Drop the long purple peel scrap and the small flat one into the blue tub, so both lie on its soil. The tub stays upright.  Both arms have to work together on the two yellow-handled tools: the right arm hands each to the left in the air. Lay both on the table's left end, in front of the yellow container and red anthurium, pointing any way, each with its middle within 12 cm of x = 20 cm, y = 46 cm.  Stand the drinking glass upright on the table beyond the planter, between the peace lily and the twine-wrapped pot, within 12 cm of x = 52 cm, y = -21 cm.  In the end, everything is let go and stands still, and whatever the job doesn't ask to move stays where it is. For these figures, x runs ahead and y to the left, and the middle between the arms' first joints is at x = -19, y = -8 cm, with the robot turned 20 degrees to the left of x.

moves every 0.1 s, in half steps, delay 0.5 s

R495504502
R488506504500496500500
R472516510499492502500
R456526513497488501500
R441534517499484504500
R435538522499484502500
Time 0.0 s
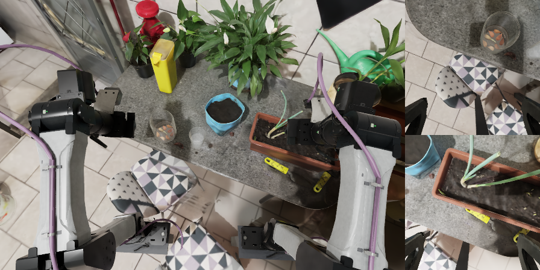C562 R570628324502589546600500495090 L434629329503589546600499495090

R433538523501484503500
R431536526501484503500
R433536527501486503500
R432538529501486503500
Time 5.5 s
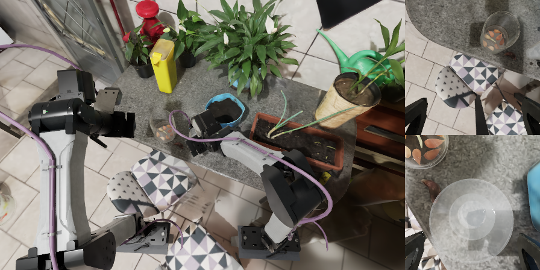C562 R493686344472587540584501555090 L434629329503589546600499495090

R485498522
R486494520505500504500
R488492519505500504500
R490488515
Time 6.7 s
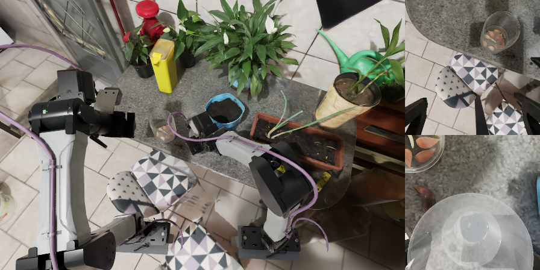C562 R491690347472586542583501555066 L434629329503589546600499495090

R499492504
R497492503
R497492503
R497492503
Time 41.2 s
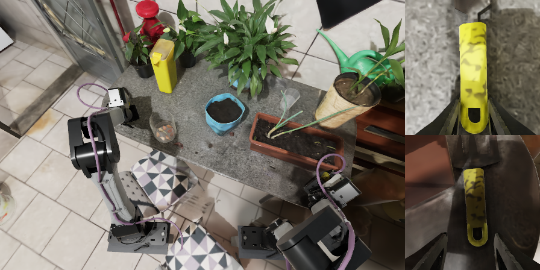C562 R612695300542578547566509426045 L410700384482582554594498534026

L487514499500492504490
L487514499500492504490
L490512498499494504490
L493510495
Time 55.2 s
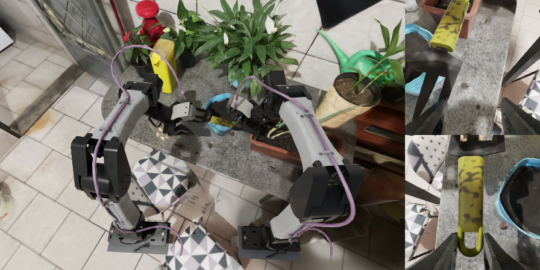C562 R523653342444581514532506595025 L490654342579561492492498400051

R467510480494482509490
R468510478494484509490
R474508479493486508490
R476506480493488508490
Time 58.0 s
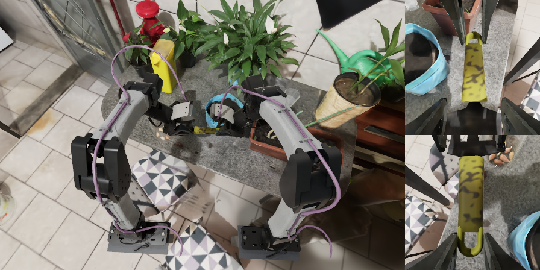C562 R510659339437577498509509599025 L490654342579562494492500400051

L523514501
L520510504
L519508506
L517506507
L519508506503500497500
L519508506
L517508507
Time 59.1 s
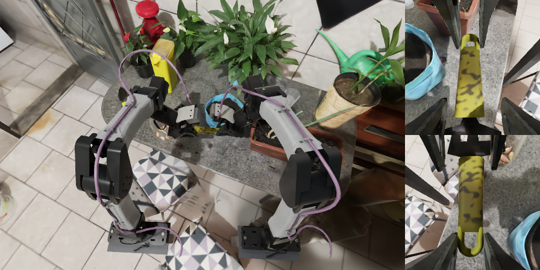C562 R510659339437577498509509599025 L494657341578562492492497400051

L507502505
L507500505503500499461
L505500504503500499461
L505500504501500498479
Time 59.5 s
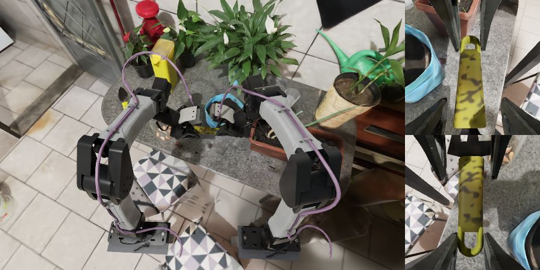C562 R510659339437577498509509599025 L496658341579561492492498400051

L504500501501502498488
L504500501501502498488
L504500501500502500488
hold
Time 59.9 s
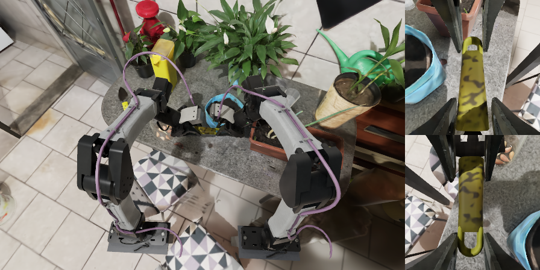C562 R511659339437578498509509599025 L496658342579561493493499400025

hold
hold
hold
hold
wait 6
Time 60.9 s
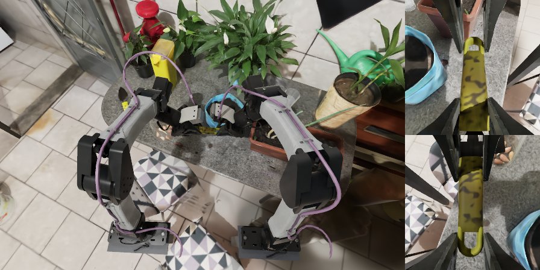C562 R511659339437578499509509599025 L496658342579561493492499400025

hold
hold
hold
hold
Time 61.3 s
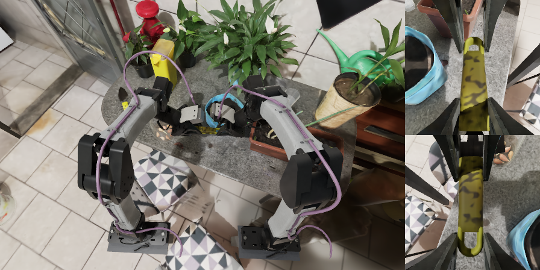C562 R511659339437578499509509599025 L496658342579561493492499400025

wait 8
R498502499499500502522
R498502499499500502522
R498502499500500500516
R504504500 L496498500
R504506500 L495496502
R507506499 L495496502
R509502499 L496496500
R511498500 L498496499
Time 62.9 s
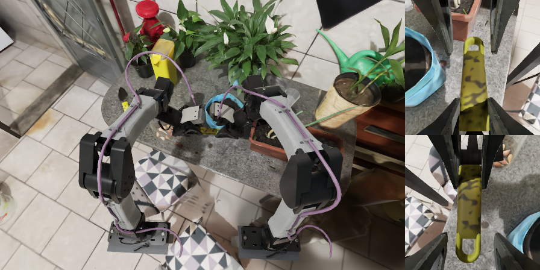C562 R510658339436577499508508599045 L497659342579561492491498400025

R520484499
R524472499
R529462499 L494500500
R536462497 L489502500
R531472493 L477504508503496499490
R525480491494500498500 L468506515503494499490
R517492490494498498500 L459504533505490498490
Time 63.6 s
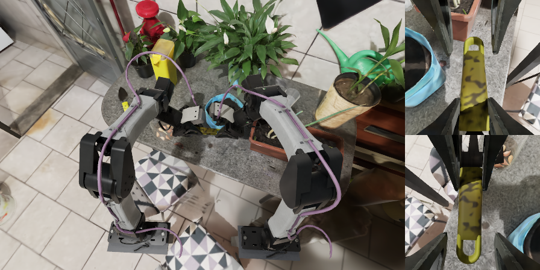C562 R510656339436577499508508599045 L497659342579561492491498400025

R514496493 L455502549505488498490
R511500494 L457500565506486496490
R510502497 L460498579506484496490
R509508499497504497500 L464494585508484497490
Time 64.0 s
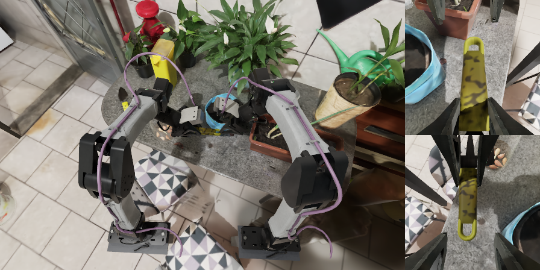C562 R513651340436577500509507599045 L494660343579561493493498400025

R506512500498508495500 L466490585508484497490
R501528503499518493500 L465490587506484496490
R499540504502528490500 L463492587504484495490
R496550505506538485500 L461494586502486494490
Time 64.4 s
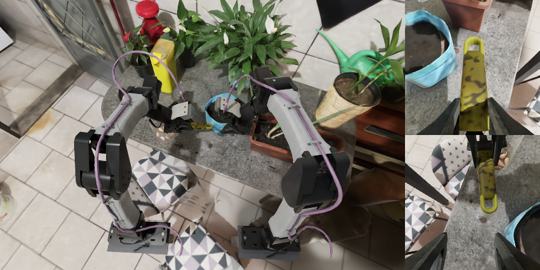C562 R514650339436577499508507599045 L486660351579561501502500400025

R490548515513544484500 L460494583502486494490
R488550523517550485500 L459494581500486494490
R494554532519556486500 L461496577499486491490
R498554538522558487495 L460500574497488490490
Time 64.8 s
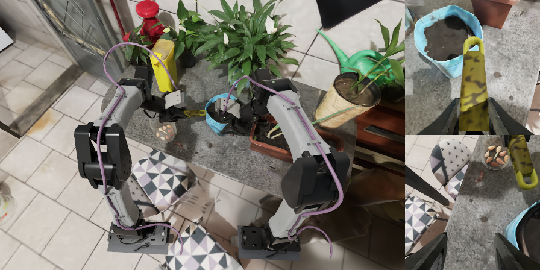C562 R514654338437578501514510599045 L480659363579561511510505401025

R498550542523560490495 L458504572497488490490
R501544546526562493495 L455510568496488490490
R505540547529562497500 L453516563496488490490
R511534548532562500500 L452528554494486489490
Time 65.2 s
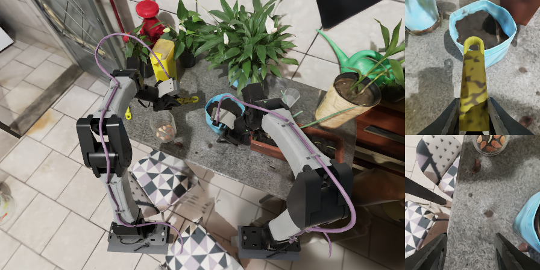C562 R512664335445582512532508594045 L473658377578560519518509402025

R515530549533562503500 L452540545492486488490
R520522553536560506495 L455552532490486487490
R522518554538560509495 L455558527490486487490
R525512555540558512500 L455562514492482488490
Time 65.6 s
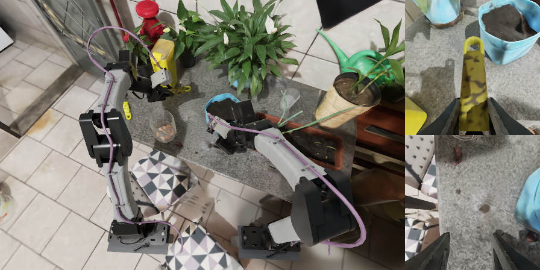C562 R511675336455585528554501584039 L465659389577558526525510404025

R527508556542558514500 L453568505489480489490
R532508556543556517500 L451572498488472491490
R535510557542556519500 L447548504495468496490
R540514555544554520500 L446530511500460500490
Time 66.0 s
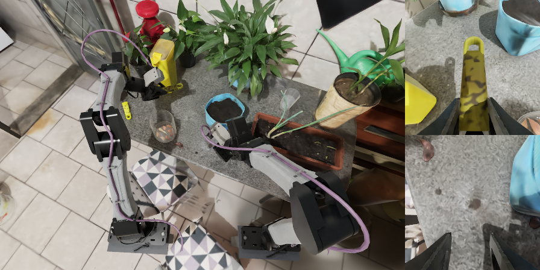C562 R513685337465582545573494568034 L456667394576558529533505406025

R541508553545554522500 L441510524506454507490
R541498553547552523500 L443496535511448511490
R543488554550552526500 L445494545513446512490
R539480552550548526500 L448496550513442512490
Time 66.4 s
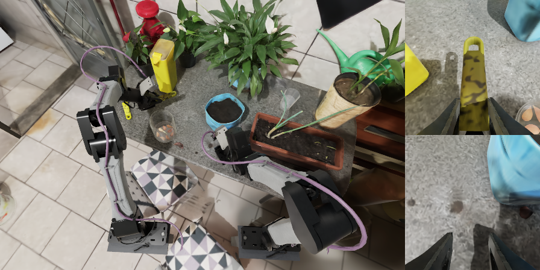C562 R517691340473574562587491548034 L449683391575558531544491411025

R539476548546544525500 L449498553513440512490
R533466541541536521500 L452496554513440512490
R527462535536528517500 L456490556514440512490
R521462523529522514500 L461484555517440511490
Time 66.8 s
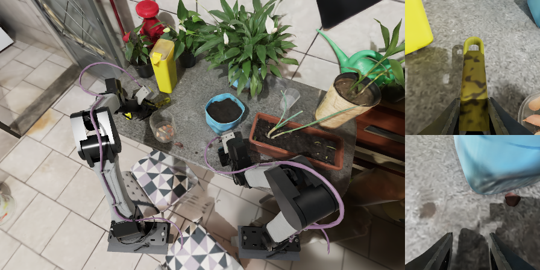C562 R522699344483564575596493528034 L442690389566561544563489423025

R520470514520518508500 L468482554519440512490
R518478509515514506500 L471480551520442510490
R517484505512512503500 L471480551520446510490
R517486505510512502500 L470478542519458507490
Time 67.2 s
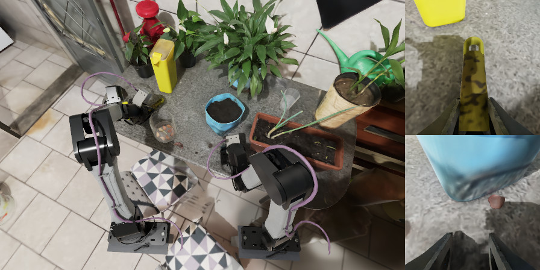C562 R525700348489553584599498514034 L436696391549565558582490443025

R518490503508512501500 L471482534517468507490
R514492501506510500500 L474488528515476506490
R510494502506506500500 L481494527513480505490
R506496502 L487494523511486504490
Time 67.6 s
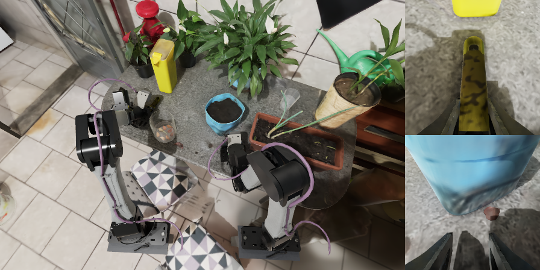C562 R525697350489548587599501512034 L435700395531566569593494464025

L492502520509490504490
L494510515507494503490
L494514515507494505490
L495516513507494505490
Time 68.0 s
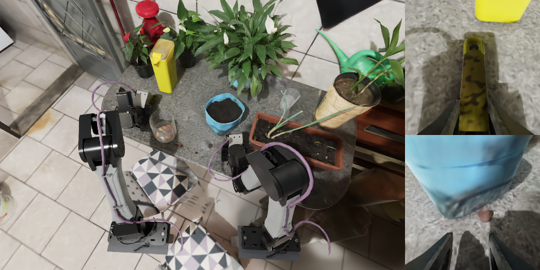C562 R527696350493545589600501507034 L432700396522564573597497475024

L496516511507494505490
L497512512507496503490
L497508512506496502490
L497508512506496502490
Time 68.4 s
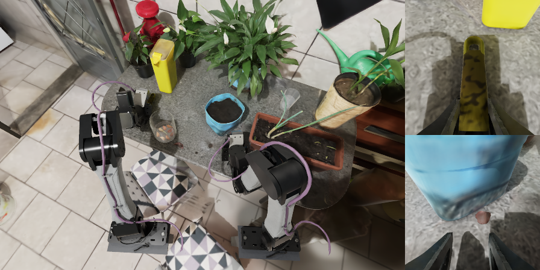C562 R527696351494544590600501507034 L431699397520563575597497477024

L497510512505496504490
L497508512505496504490
L499508508
L500508504
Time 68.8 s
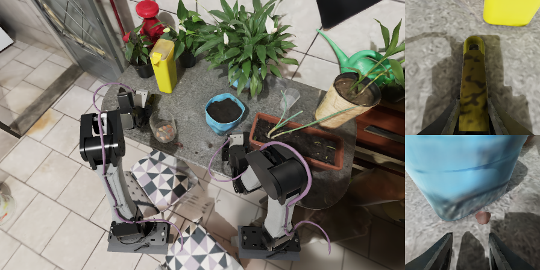C562 R527696351494544590600501507034 L431700397519563575597498477024

L499508502
L500508500
L501508498
L501508496
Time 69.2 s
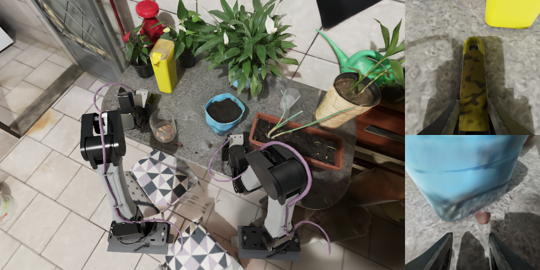C562 R527696351494544590600501507034 L431700399517561577598500478024

L501508496
L501508496
L501508496
L501508496
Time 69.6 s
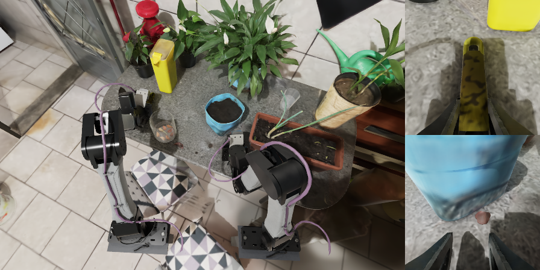C562 R527696351494544590600501507034 L431700399516560578598501479024

L501508496
R501504507498498499500 L501506496496500499523
R504506517496494499500 L501506496496500499523
R506510533496488500495 L501504496496500499516
R505514547496484500495 L498500495
R500518548496482500500 L497500497
R496522543494480498500 L500500496
R498520538496484499500 L500500496
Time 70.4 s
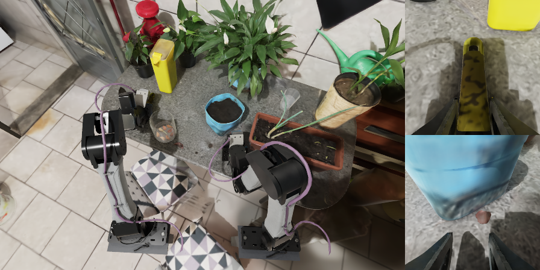C562 R528697351493545589600501507034 L431701399517560578598500479046

R505518536498490499500 L500502496
R506520524 L498496495
R504522512 L499490493
R501516507 L498470484
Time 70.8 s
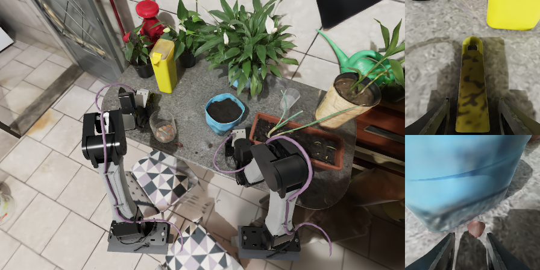C562 R529699357486548587599502514030 L431701399517561578598500479046

R501516503 L498454478
R502516501 L497452480
R503516499 L497440486
R503516499 L494430493510502502500
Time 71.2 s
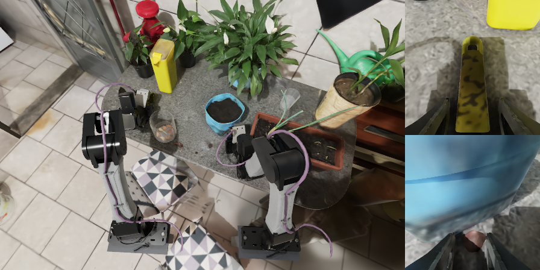C562 R530702361483548586598503518030 L431701399517561578598500479046

R501518498 L493424497514502501500
R503516499 L492422503516502502500
R503516499 L493422508518502503500
R501516498 L494430510518502503500
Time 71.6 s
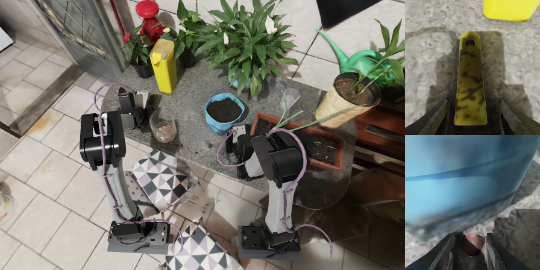C562 R530702362482546587598503518030 L432701395517566573598498479046

R501516496 L494432510518502503500
R501516496495500496500 L492432510518502503500
R501516496495500496500 L493428508518502503500
R502516494494500498500 L492428510518502503500
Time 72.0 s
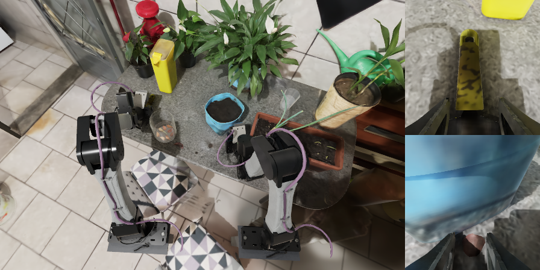C562 R530702362482546587598503518030 L431697393518567572598497479046

R502516494494500498500 L495432513520502504500
R502516494494500498500 L494440515518502503500
R502516494494500498500 L494444515518502503500
R503516493493500497500 L494444515518502503500
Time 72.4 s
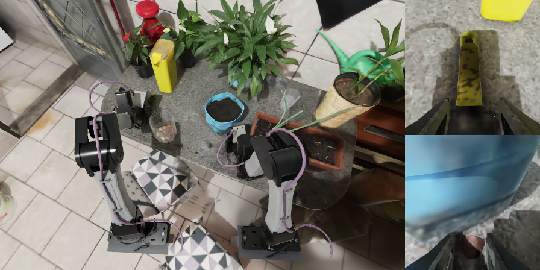C562 R530702362482545587598503519030 L431695392518567572598496480046

R503516493493502497500 L495444517520502504500
R503516493493500497500 L495448517518502503500
R503516493493500497500 L496462516516502504500
R503516493493502497500 L498480510509502504500
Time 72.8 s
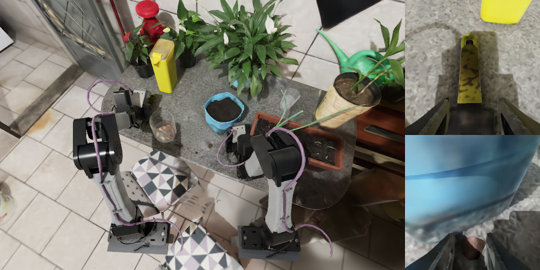C562 R530702363482545587598502519030 L431694391518568572598496480046

R503516493493502497500 L498494506
R503516493493502497500 L500502500
R503516493493502497500
R503516493493502497500
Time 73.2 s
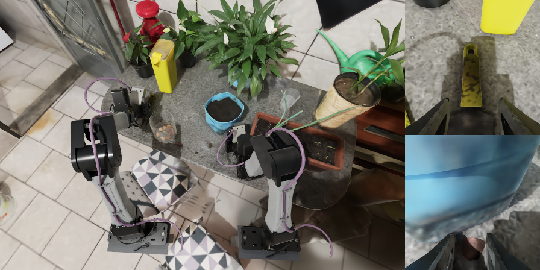C562 R530702363482545587598502519030 L430688393518563576598498479046

R503516493493502497500
R503516493493502497500
R503516493493502497500
R503516493493502497493
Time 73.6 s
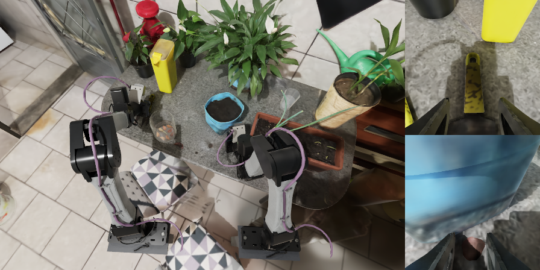C562 R530702363482545587598502519030 L430687393517561577598500478046

R503516493493502497493
R504516491493502497493
R504516491494502498500
R504516491494502498500
R504514489494502498500
R504514489494502498495
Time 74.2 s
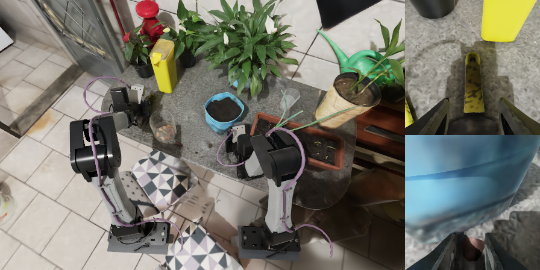C562 R530702363482545587598502519023 L430687393517561577598500478046

R504514489494502498495
R504516491494502498500
R506516490494502498500
R506514491494502498500
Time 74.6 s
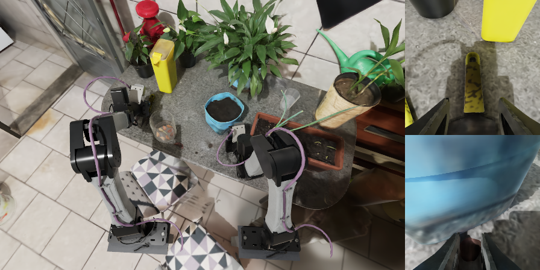C562 R530702363482545587598502519020 L430687393517561577598500478046

R506514491494502498506
R504514491
R506512491
R506512491
R506512491
R504512491
R504512491
R504510491 L501498503499502502500
R503506493 L500494504500506506500
R500496489 L503480510500512515500
R499488487 L504466517502520522500
R496478483 L505446526504526532500
R492468482 L505436530506532539500
R488468482 L513436527504534543500
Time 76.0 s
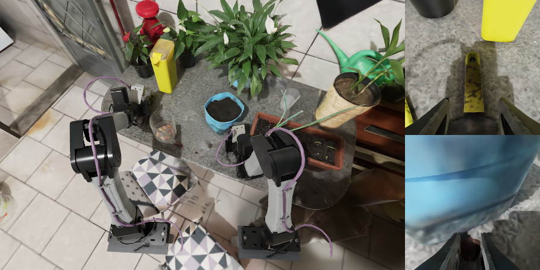C562 R530702363482545587598502519019 L430687393517562577598500478046

R487464488 L519436523503536546500
R488464497506498507500 L528438516500536548500
R488464502508498507500 L532438513500536548500
R488464504510498508500 L542440508500534548500
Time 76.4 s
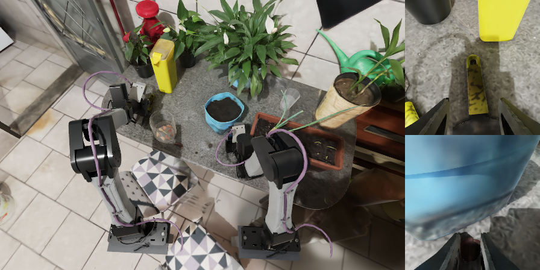C562 R530702361485549586599500517019 L430683396518564575594511468046

R487464506510498508500 L551440503500532548500
R489464506510498508500 L562448497497528544500
R489464506510498508500 L569452493497526540500
R488464508512498507500 L573458490499520536500
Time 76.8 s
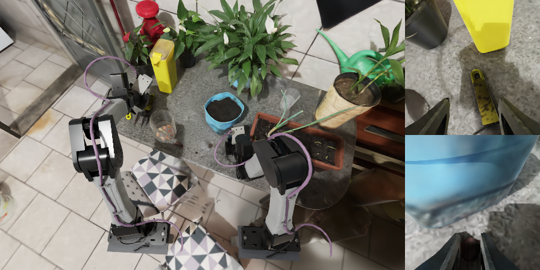C562 R530702359486552584599499517019 L434675399517567572582530452046

R490464513512498507500 L574464487497514533500
R488462513510498506500 L575470485496510531500
R485460511509498506500 L575470485497508529500
R480454503499500504500 L571474483498508527495
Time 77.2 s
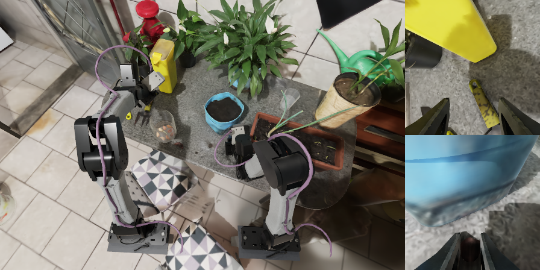C562 R530702358486553583599499517019 L445670400515571569565545439046

R473454491490502503500 L568482480498506527495
R471442486483508500500 L564490474498508527500
R472434484479512498500 L564494470498508527500
R481428482480518496500 L552500461496510526500
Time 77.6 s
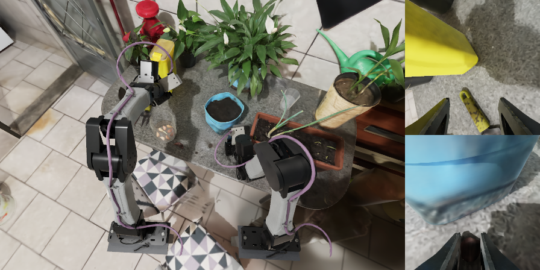C562 R529699358485552584599501517019 L460668397511575565552552432046

R494430478481522494500 L545504453494512526500
R506456481483520493500 L524502462496508522500
R511454489490524492500 L511506451494512521500
R513444499495528491500 L505506444491514522500
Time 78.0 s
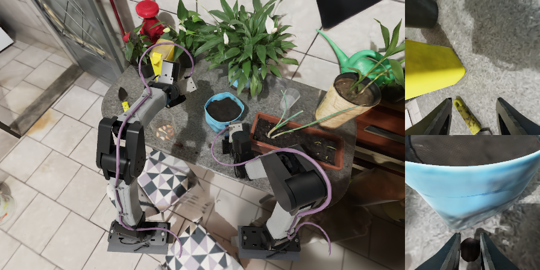C562 R523689356484556581598504517019 L473669393506578562540555427042

R509440506501524492500 L504502448493514519500
R511428532511528494500 L505504439492520520500
R519430549517530494500 L500510429489524522500
R522448574522530494500 L490518416484530524500
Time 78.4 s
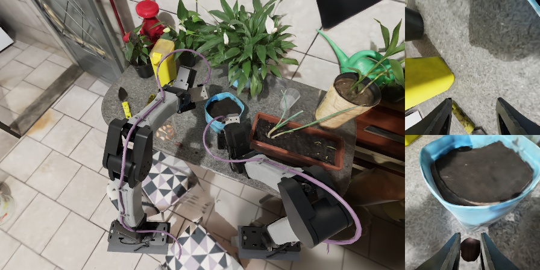C562 R521679353490561579599504510019 L481672386502581559529556422042

R521466588522528494500 L488518416480534524500
R523492598522524494500 L483520418475536525500
R525494605525522497500 L481524419473538524500
R528488608529520499500 L480530421467540523500
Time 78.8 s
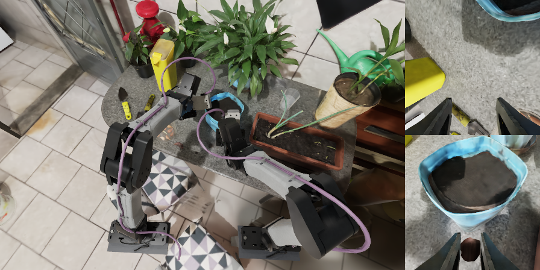C562 R521669355500560580600502499019 L482675377500584554516554417042

R523484608530516499500 L480534421463542522500
R515478581526510500500 L488524444473532515500
R513486565524508499500 L486526443469530513500
R512490556520506497500 L486528445467530513500
